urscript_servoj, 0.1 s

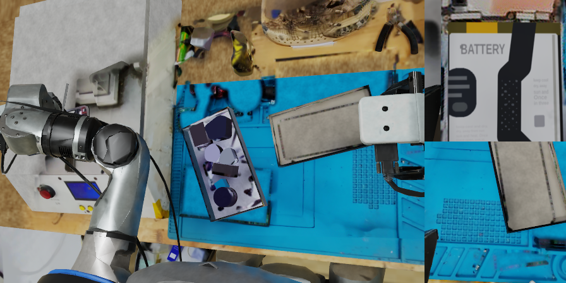R joints -48 -93 43 -6 46 4 78, 231 -181 164, -4 60 -80, 100 7 0, 82. L joints -84 16 77 0 17 76 65, 246 398 133, -9 52 -85, 99 16 -1, 73. Camera 156 -196 708, 11 42 -90, 6 -91 -42
servoj([-0.8350, -1.6290, 0.7550, -0.0983, 0.8077, 0.0769, 1.3586]) # right
rq_move(2) # right
servoj([-1.4697, 0.2815, 1.3510, 0.0016, 0.2949, 1.3247, 1.1355]) # left
rq_move(29) # left

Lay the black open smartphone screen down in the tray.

rq_move(0) # right
servoj([-1.4813, 0.2868, 1.3472, 0.0037, 0.2998, 1.3309, 1.1419]) # left
rq_move(156) # left
